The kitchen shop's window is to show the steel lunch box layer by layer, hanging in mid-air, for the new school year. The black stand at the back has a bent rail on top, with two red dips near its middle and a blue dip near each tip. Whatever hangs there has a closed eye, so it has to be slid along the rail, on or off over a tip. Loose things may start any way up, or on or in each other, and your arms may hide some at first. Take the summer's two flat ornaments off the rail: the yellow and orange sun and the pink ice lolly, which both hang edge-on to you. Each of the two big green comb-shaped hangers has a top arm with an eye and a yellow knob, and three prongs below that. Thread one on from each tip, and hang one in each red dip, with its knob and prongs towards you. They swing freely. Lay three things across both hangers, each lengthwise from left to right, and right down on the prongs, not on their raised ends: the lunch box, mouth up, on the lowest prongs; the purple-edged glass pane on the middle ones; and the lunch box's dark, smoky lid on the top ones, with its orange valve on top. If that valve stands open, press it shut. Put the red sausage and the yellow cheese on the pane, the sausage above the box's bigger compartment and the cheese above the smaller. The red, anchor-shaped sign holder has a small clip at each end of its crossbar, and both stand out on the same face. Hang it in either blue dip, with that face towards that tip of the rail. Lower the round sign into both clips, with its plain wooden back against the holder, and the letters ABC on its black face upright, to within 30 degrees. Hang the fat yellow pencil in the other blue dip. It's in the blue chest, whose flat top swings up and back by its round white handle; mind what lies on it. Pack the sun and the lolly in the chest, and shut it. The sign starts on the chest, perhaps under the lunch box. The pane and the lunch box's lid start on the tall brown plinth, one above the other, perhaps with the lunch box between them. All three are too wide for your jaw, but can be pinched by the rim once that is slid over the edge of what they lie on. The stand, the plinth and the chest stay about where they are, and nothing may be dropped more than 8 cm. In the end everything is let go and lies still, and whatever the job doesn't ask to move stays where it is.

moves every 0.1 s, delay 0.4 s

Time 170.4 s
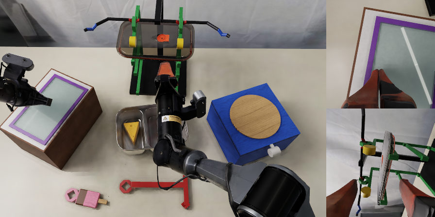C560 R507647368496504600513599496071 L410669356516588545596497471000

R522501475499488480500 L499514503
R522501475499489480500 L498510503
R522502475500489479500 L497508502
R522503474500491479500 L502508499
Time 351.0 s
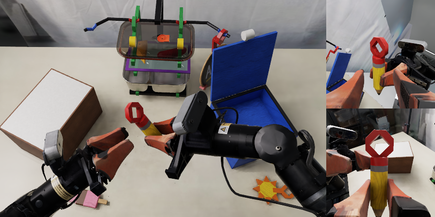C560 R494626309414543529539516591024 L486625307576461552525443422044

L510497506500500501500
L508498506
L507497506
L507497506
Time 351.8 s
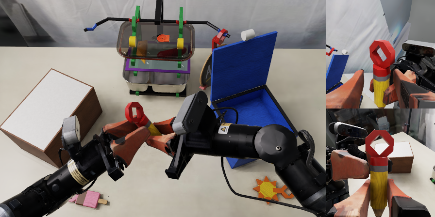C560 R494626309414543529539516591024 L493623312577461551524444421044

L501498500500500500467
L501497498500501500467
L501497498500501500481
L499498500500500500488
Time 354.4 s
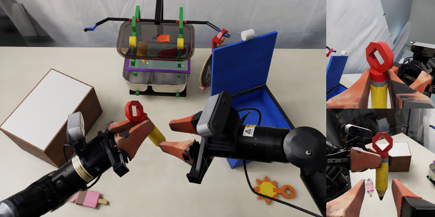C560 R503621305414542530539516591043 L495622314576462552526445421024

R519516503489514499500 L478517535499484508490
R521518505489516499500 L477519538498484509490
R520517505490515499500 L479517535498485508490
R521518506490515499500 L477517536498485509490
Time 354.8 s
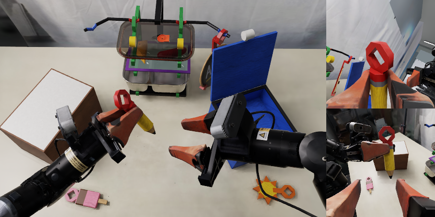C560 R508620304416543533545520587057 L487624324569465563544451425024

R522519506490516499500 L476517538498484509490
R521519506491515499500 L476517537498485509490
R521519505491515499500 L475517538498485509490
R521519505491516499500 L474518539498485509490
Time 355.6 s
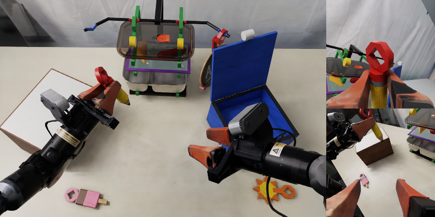C560 R519629307429552547568535564057 L472631344552477582573462443024

R523520505491515499500 L471518540497486510490
R522520505491515499500 L471518540497486509490
R523521504491516499500 L470519539497486509490
R517516503494511499500 L479515527497490506490
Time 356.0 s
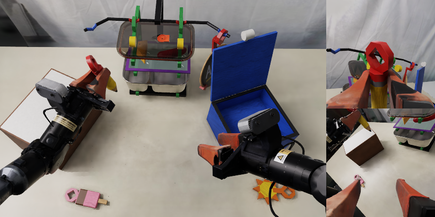C560 R525633309436556553577540550057 L465634354543481589583468454024

R517516503494511500500 L478515527497491506490
R518517503494512500500 L477515531497490507490
R521520503492515500500 L472517537497488508490
R517515502494511499500 L479515527497491506490
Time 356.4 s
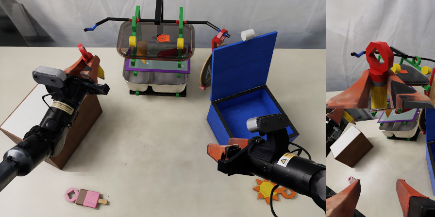C560 R531639310445562556583544534057 L456638365531486594591476466024

R518516502494512499500 L478515526497491506490
R520517502494513499500 L476516530498490506490
R522520502492515499500 L473517534498489507490
R527524503490518499500 L483517526497493507490
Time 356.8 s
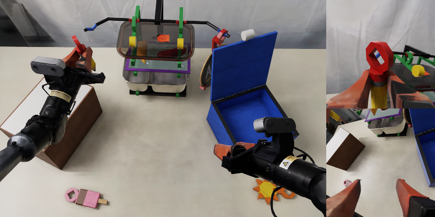C560 R535643312451565558586547520057 L450641374523489597595483475024

R530527503489520499500 L496515515497497507490
R532529502488522499500 L506513508497500506490
R533530501488523499500 L509512506497501506490
R533530500488523499500 L507511505497501504490
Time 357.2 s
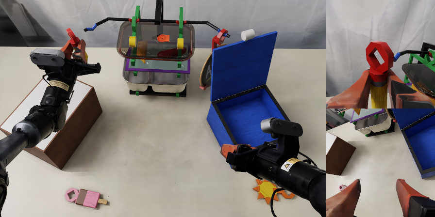C560 R541648312459570558588548505057 L443644383515491598598490484024

R534530499488523499500 L505509503498501502490
R533531499488523499500 L503508502
R533532498487523499500 L502508502
R532532497487523499500 L502507502
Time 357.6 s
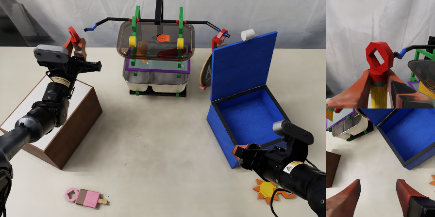C560 R550655313472577558586547479057 L443645386515494599599497485024

R532532496487523499500 L502507502
R532532496487523499500 L502505501
R531531495487523499500 L501503501
R530530494487523499500
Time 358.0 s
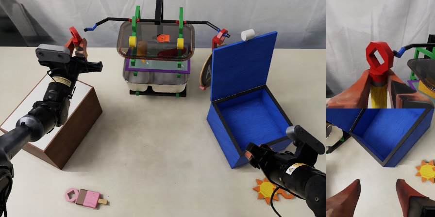C560 R560664313486583553577543453057 L443646386515494599599497485024

R529530493487523499500
R529530492487523499500
R528530491487522499500
R527530490487522499500
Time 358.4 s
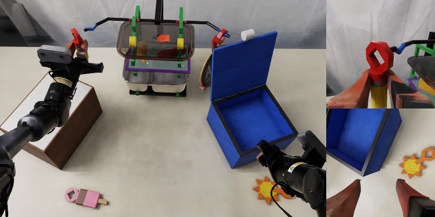C560 R569672313497590544562536430057 L444648387515496599599497485024

R526530490487522498500
R525530490487523498500
R524529489487523498500
R517521491490516499500
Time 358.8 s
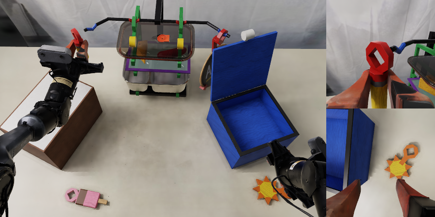C560 R579682311507595530540524412057 L444648387515496599599497485024

R516519491491514499500
R515518492492513499500
R515518493492513498500
R511513495494509498500
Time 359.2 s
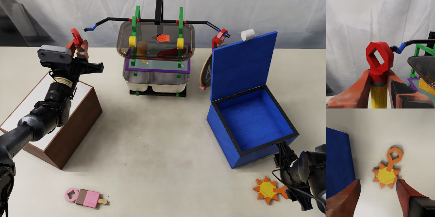C560 R586691309513598514517512402057 L444648387515496599599497485024

R510511496495508498500
R509510496495507499500
R509510496495507499500
R509510496495507499500
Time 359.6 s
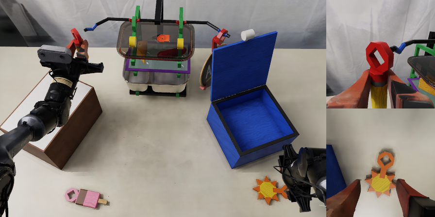C560 R589695307515599506506505400057 L444648387515496599599497485024

R509510496496507498500
R509510496496507498500
R508508496496506499500
R507506496497504499500
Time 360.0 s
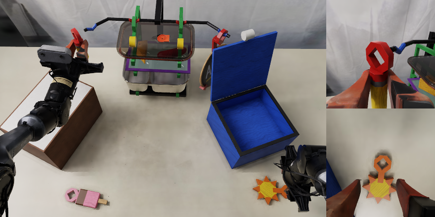C560 R591698307515599501498501400057 L444648387515496599599497485024

R505504496497502499500
R504503496
R504502496
R503502496
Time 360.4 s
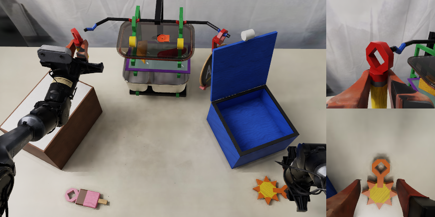C560 R593700307516599497491499400057 L444648387515496599599497485024

R503502497
R502501498
hold
hold
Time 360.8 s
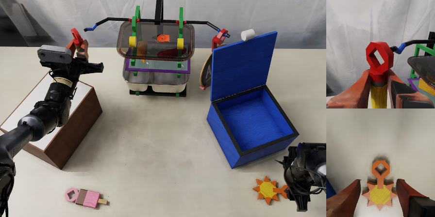C560 R594700306516599496490498400057 L444648387515496599599497485024

hold
hold
L502500502
L504500504500498500490
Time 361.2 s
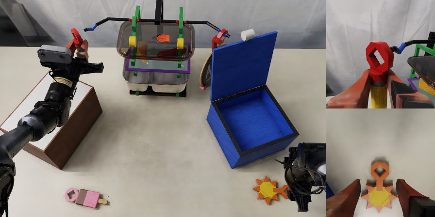C560 R594701306517599495490497401057 L444648387515496599599497485024

L503500504
L503501504
L503501505500499500490
L503502504
L504502505
L504502505500498500490
L504501505
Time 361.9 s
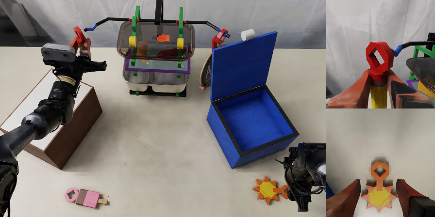C560 R594701306517599495490497401057 L446647388515495599599498485024

L504502504
L504502505
L503501504
L503501505
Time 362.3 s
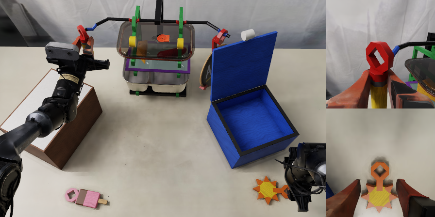C560 R594701306517599495490497401057 L448647390515494599599499485024

L504502505
L504503504
L504504504499500499490
L505503505
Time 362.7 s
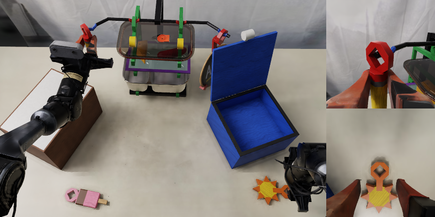C560 R594701306517598495490497401057 L449647391514494599599499486024

L504503505
L502503503500499499490
L500505502501499500490
L500505501500499500490
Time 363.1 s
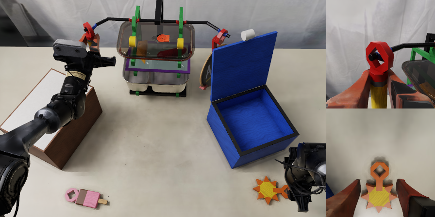C560 R594701306517598495490497401057 L451648392514493599599499486024

L500505500499500500490
L500504499
L500503499
L499503500
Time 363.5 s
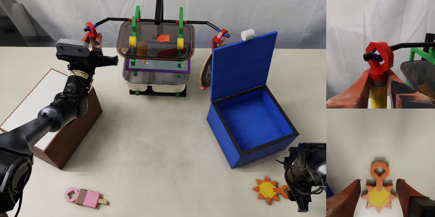C560 R594701306517598495490497401057 L452648394514492599599499486024

L499503500
L499503500499500500517
L499503499499500500517
L499503499499500500511
L500503500
L499503500
